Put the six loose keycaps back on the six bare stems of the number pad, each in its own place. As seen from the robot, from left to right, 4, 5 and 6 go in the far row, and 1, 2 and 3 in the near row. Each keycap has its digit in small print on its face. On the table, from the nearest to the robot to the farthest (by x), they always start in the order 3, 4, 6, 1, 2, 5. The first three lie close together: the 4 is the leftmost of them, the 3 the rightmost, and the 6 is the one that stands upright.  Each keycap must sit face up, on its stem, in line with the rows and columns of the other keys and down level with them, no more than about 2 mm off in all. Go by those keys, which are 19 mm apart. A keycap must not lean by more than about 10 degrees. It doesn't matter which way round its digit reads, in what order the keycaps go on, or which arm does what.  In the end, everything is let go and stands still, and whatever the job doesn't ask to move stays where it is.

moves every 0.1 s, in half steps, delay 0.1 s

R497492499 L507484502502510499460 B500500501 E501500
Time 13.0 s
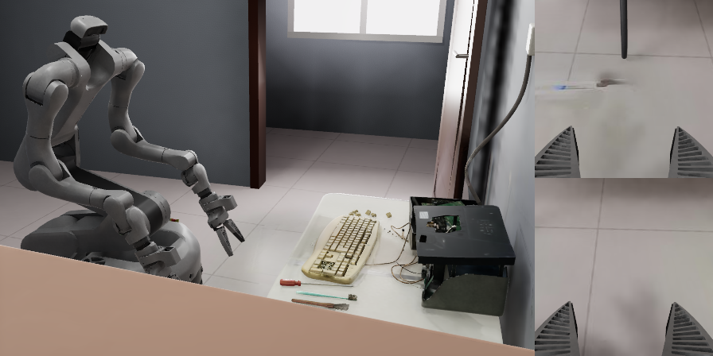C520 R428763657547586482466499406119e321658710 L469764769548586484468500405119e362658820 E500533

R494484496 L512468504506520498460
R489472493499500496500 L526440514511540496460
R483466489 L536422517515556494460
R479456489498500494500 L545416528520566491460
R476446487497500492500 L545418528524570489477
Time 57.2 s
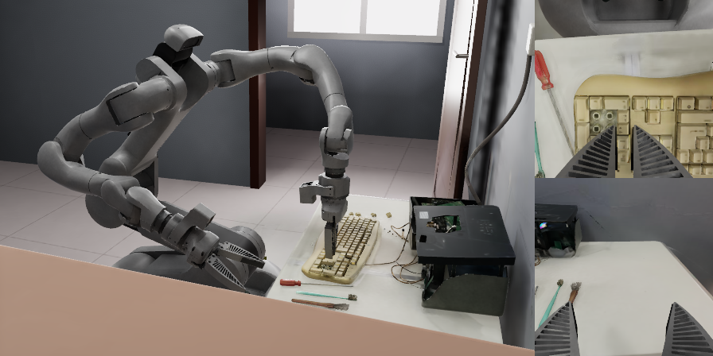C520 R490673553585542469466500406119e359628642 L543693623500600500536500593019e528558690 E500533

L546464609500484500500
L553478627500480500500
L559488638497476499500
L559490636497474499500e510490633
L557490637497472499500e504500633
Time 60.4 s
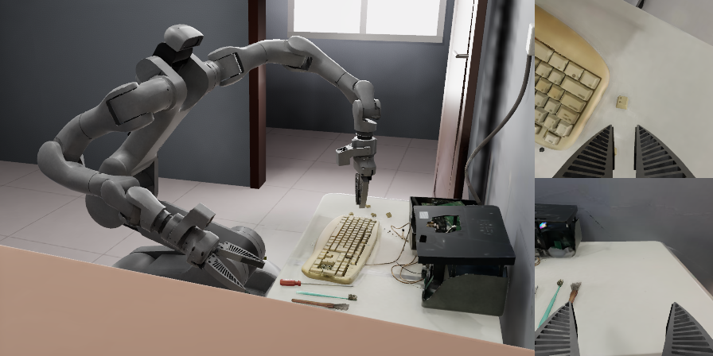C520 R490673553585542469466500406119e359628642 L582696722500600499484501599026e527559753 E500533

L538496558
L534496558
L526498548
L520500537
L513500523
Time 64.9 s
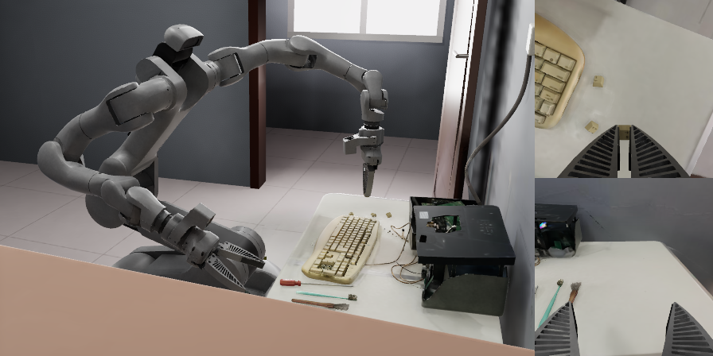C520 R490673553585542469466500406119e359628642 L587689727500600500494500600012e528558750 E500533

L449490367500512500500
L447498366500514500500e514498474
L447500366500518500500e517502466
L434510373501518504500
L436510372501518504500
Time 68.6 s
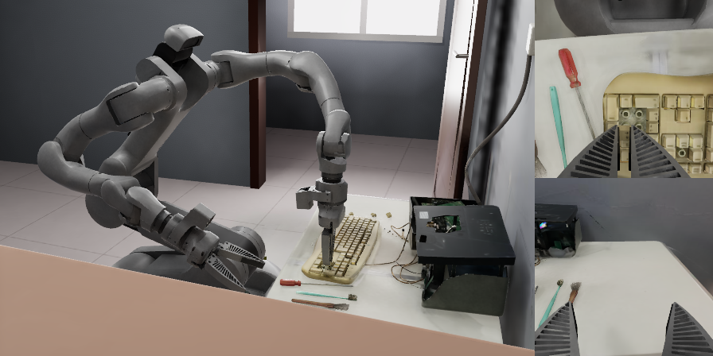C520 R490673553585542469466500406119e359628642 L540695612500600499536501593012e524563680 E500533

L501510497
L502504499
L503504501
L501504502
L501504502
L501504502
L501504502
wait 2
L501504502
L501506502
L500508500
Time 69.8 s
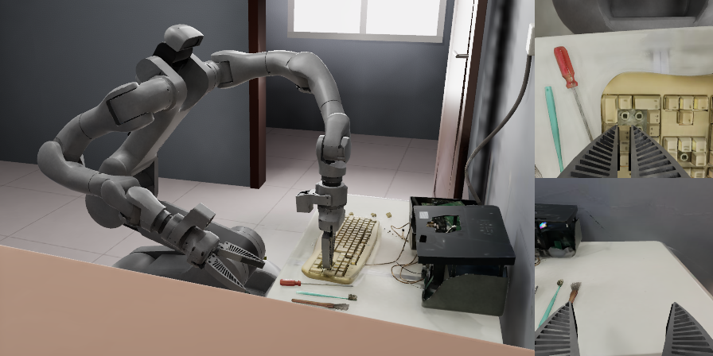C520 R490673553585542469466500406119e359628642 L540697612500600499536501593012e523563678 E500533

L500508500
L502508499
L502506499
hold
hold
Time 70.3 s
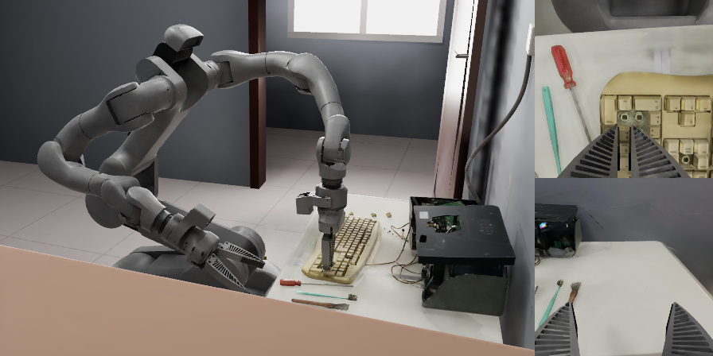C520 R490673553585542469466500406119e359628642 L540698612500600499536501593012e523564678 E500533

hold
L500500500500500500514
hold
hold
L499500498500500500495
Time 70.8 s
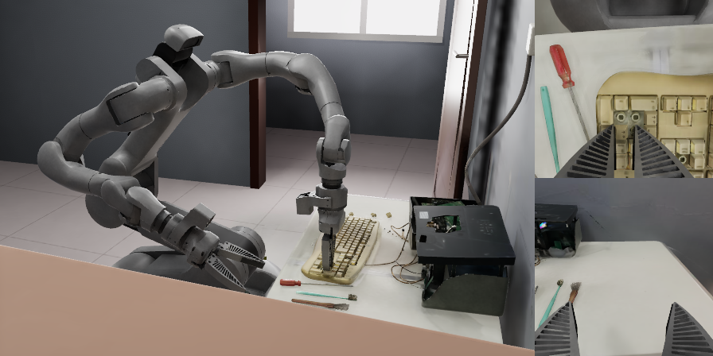C520 R490673553585542469466500406119e359628642 L541698612500600500536500593022e523564678 E500533

L499500498500500500495
L499500498500500500495
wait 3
L501496502
L501492502
L500494500
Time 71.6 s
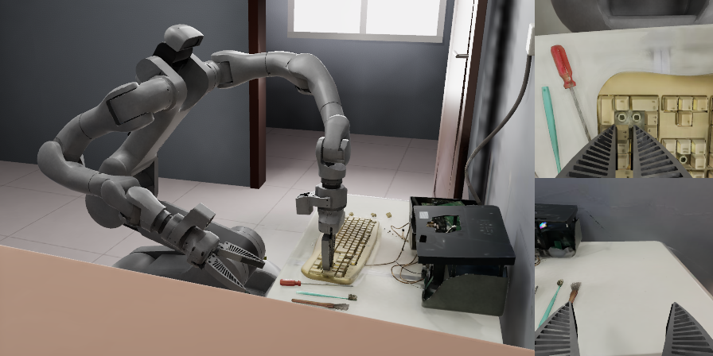C520 R490673553585542469466500406119e359628642 L540698612500600500536500593018e523564678 E500533

hold
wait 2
L500492500500500500505
L500486500500500500505
L501472504
L503460508
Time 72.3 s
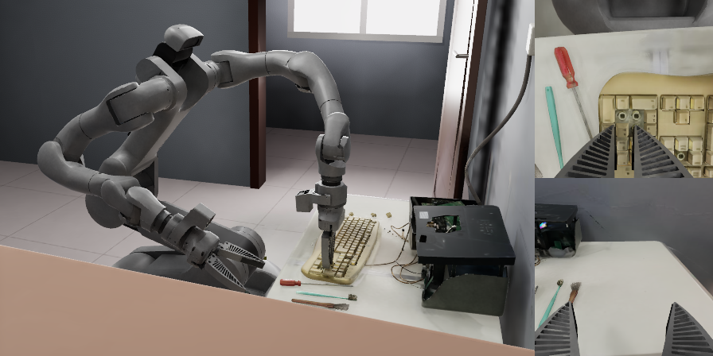C520 R490673553585542469466500406119e359628642 L540696612500600500536500593021e524562679 E500533

L514456539500498500500
L526460571500496500500
L539472607500492500500
L546482626500490500500
L550490637499486498500
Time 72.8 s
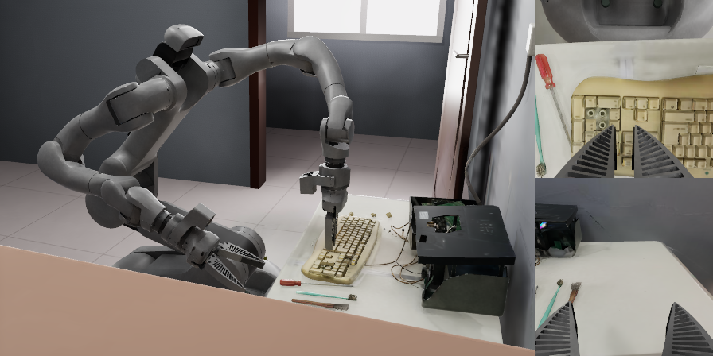C520 R490673553585542469466500406119e359628642 L544688628500600500533500594021e528552693 E500533

L550494635497484499500
L548494636498484501500e517490628
L548494636498484501500e511498628
L543500640500484500500
L544498637500484500500
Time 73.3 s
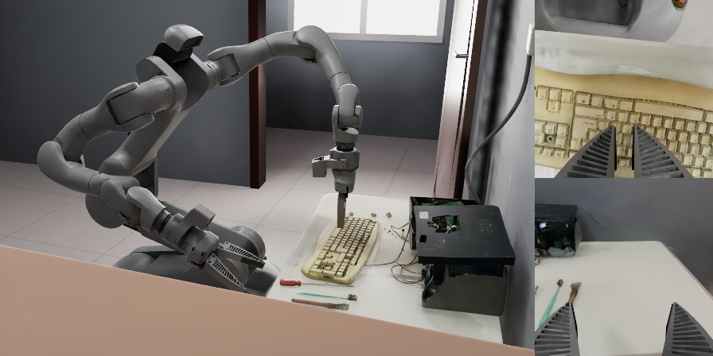C520 R490673553585542469466500406119e359628642 L556687663500600500521499598021e531548721 E500533

L545496633498484501500
L543496635498484501500e477516613
L542496632498486501500e474522608
L542500632498486501500
L537508618498488501500
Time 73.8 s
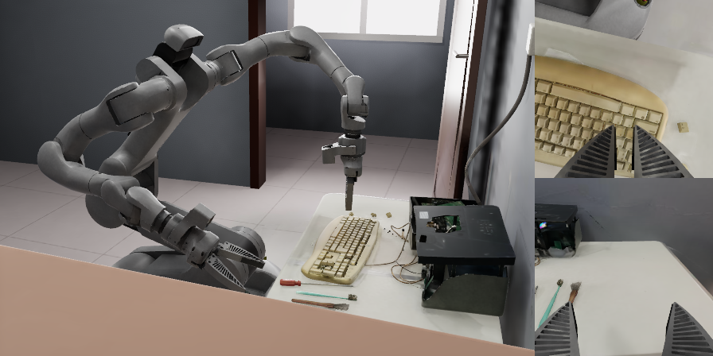C520 R490673553585542469466500406119e359628642 L567687696500600500508500600021e527550745 E500533

L534512603497492499500
L525522580500494500500
L520532565
L508540540
L498542522e506528504
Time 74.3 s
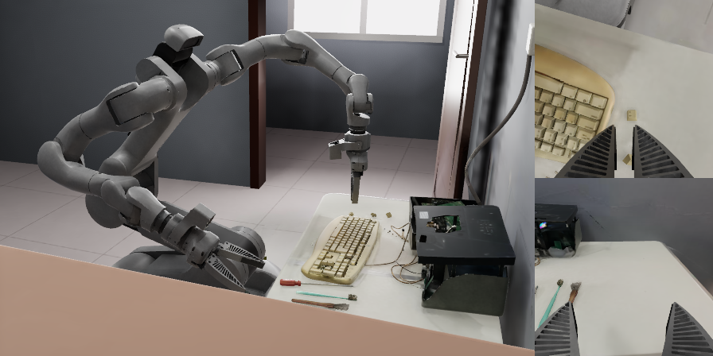C520 R490673553585542469466500406119e359628642 L575691716501600500503500600021e524554755 E500533

L495532508e505522502
L493528509
L496516508
L500508504
L501504504
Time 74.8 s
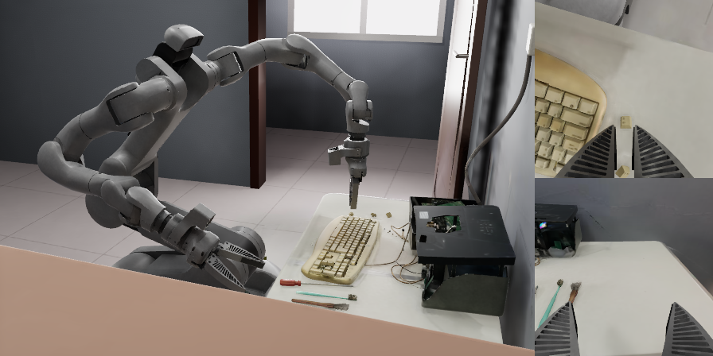C520 R490673553585542469466500406119e359628642 L574696718500600500503500600021e525558755 E500533

L501504504
L501504502
hold
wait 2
L492516501500498500479
L485532501500496500479
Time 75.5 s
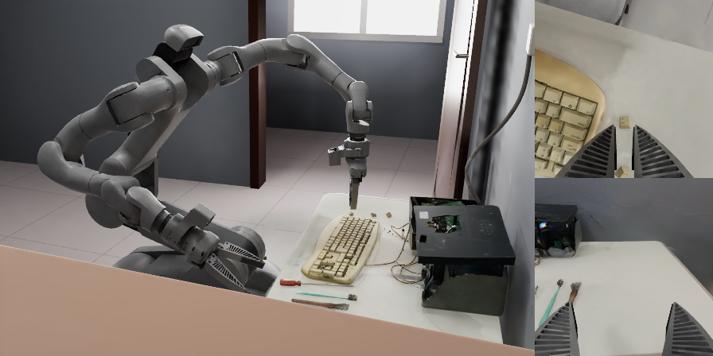C520 R490673553585542469466500406119e359628642 L574697718500600500503500600014e525558755 E500533

L484532502500498500494
L490524502
L494512500
L494506500
L500504500
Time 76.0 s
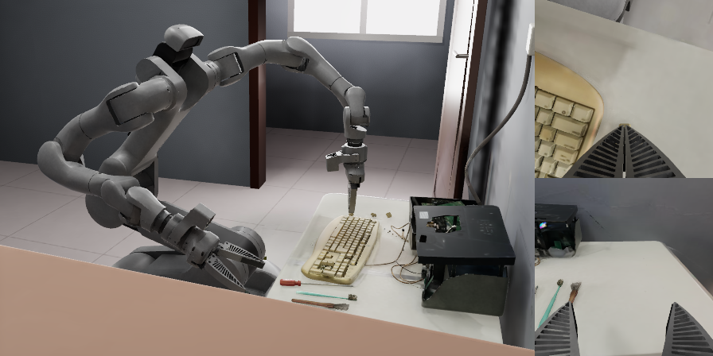C520 R490673553585542469466500406119e359628642 L573702718501600500501500600000e525560756 E500533

L503504501
L504504500
L504504500
L504504500
L504504500
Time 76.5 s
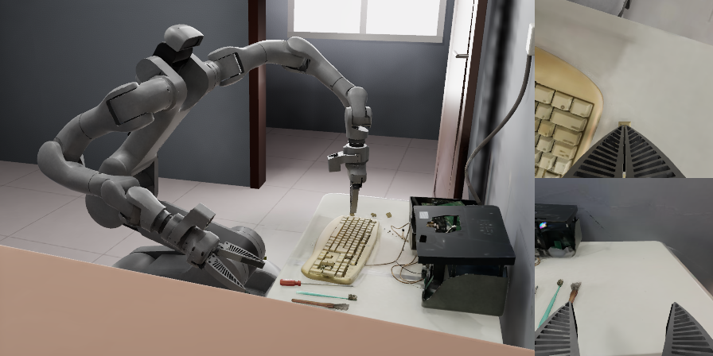C520 R490673553585542469466500406119e359628642 L575702719501600500501500600000e526560754 E500533

L501496497
L497490499
L495492498
L497494497
L495498498
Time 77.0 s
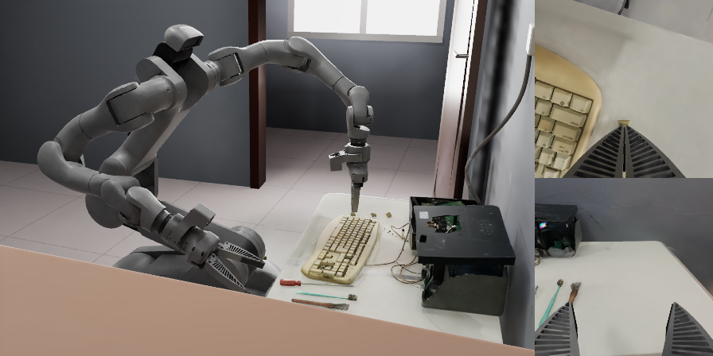C520 R490673553585542469466500406119e359628642 L576701719501600500501500600000e527560754 E500533

L495498498
L495498498
L495498498
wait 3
L498502501499500503527
L496502500501500502527
L498508501500500500520
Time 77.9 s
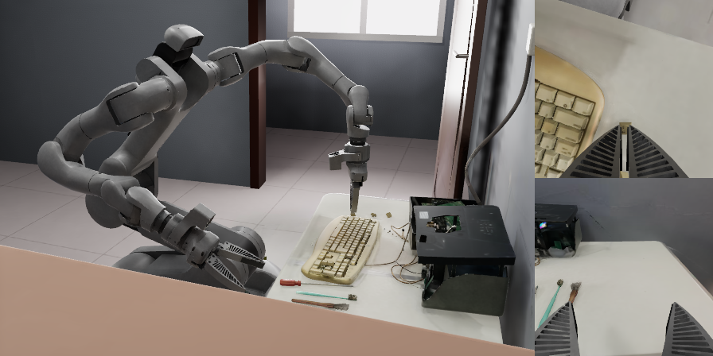C520 R490673553585542469466500406119e359628642 L575701718500600500501500600015e526560754 E500533

L499516498
L501516502
L501514504
L503508503
L505504502
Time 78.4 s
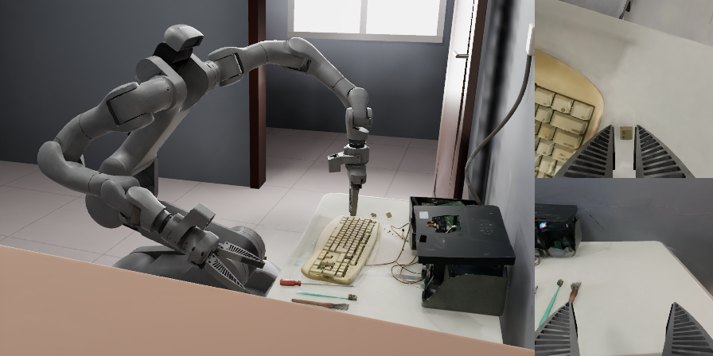C520 R490673553585542469466500406119e359628642 L574703718500600499502501600025e527561754 E500533

L505502502
L503504501
L503504501
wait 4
L502500499500500500494
L502500499500500500494
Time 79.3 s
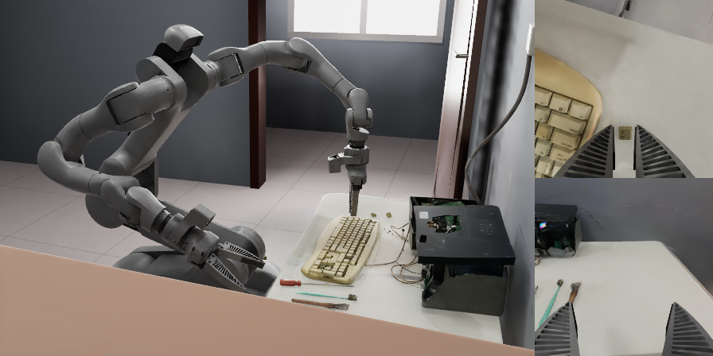C520 R490673553585542469466500406119e359628642 L574703718500600500502500600025e527561753 E500533

L500500500500500500488
L498500501500500500489
L500500500500500500492
L500500500500500500495
hold
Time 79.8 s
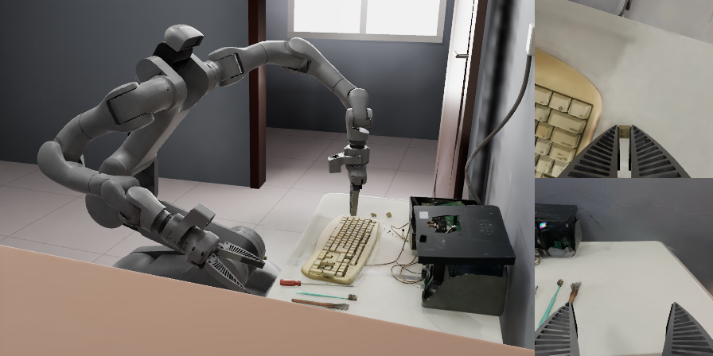C520 R490673553585542469466500406119e359628642 L575703718500600500501500600013e527561753 E500533

hold
L500500500500500500504
hold
L500480500
L500462500
L490438478
L484422461500504500500
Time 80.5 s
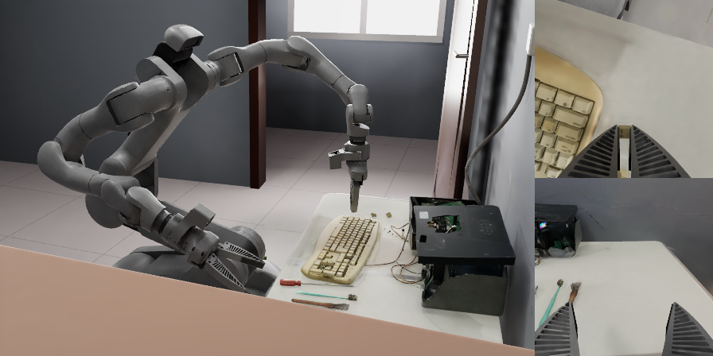C520 R490673553585542469466500406119e359628642 L574698718500600500501500600013e526559754 E500533

L473434416498508501500
L462454384498510501500
L453478366500514500500e523488451
L450494363502516499500e529496438
L438510367501516502500
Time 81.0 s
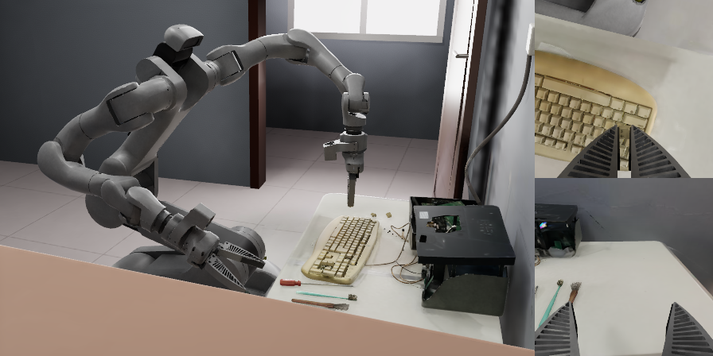C520 R490673553585542469466500406119e359628642 L567685694501600499509501600013e527552748 E500533

L438512367501516502500
L440508366501518502500
L440508364503518501500
L440508366503518501500
L442510366503516501500
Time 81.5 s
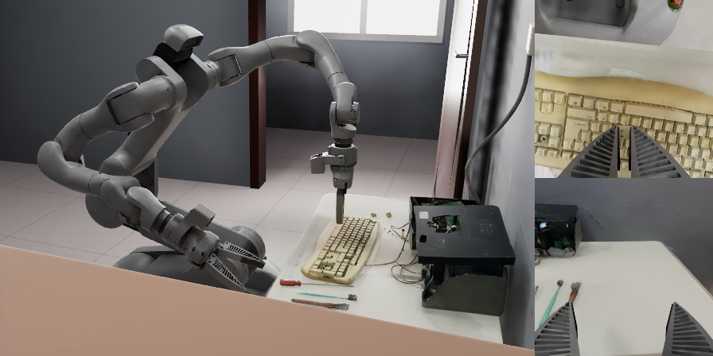C520 R490673553585542469466500406119e359628642 L554686660501600499523501597013e532551726 E500533

L444510369501514502500
L445510373501514502500
L450510388503512501500
L454510398503510501500
L460510414501506502500
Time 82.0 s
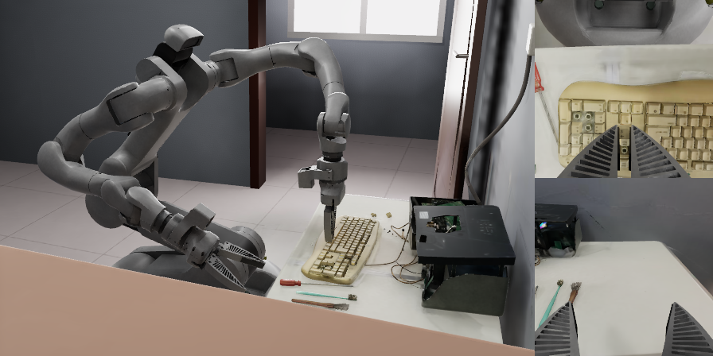C520 R490673553585542469466500406119e359628642 L542686629501600499533500594013e532555700 E500533

L465510428
L472512446e473506438
L476514458e474500446
L488510474
L493510488
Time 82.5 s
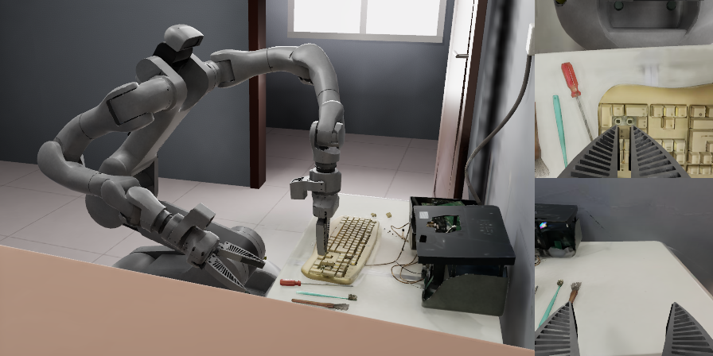C520 R490673553585542469466500406119e359628642 L536688615501600500535500594013e526557686 E500533

L497508497
L496506499
L496506499
L496504499
L496504501
L498504501
L498504501
hold
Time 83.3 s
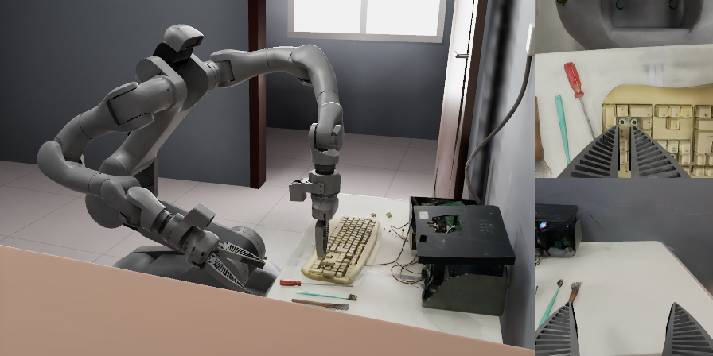C520 R490673553585542469466500406119e359628642 L536689614500600499535500594013e526558684 E500533

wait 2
L499512498
L501524496
L501528496
L499528496
L499522498e492508484
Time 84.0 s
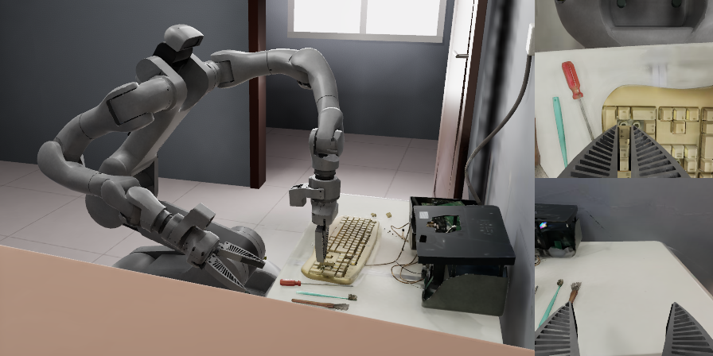C520 R490673553585542469466500406119e359628642 L536693613500600499535500594013e526560683 E500533

L502518499e492504484
L502508495
L501506497
L500504500
hold
